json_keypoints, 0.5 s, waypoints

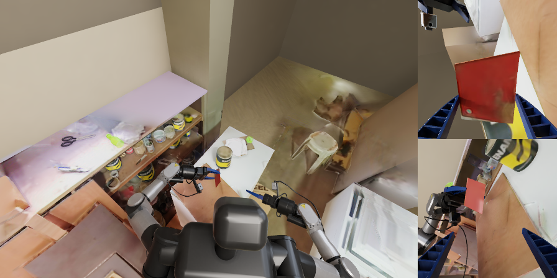R 351 -177 146, 47 85 -26, 30 -42 -85, 98. L 457 30 131, 14 -93 -34, 3 35 -94, 77. Camera -99 68 1169, 63 2 -77, 7 -100 3
{"right": {"points": [294.9, -278.8, 176.5, 333.2, -152.2, 196.1, 368.5, -202.1, 95.4]}, "left": {"points": [439.7, 141.7, 172.2, 458.1, 47.2, 85.6, 455.5, 13.3, 176.7]}}

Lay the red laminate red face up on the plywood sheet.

{"right": {"points": [341.4, -207.7, 157.8, 378.2, -88.3, 205.3, 403.9, -109.4, 92.4]}, "left": {"points": [417.8, 101.2, 131.0, 433.8, -22.0, 98.4, 417.0, -13.9, 187.9]}}
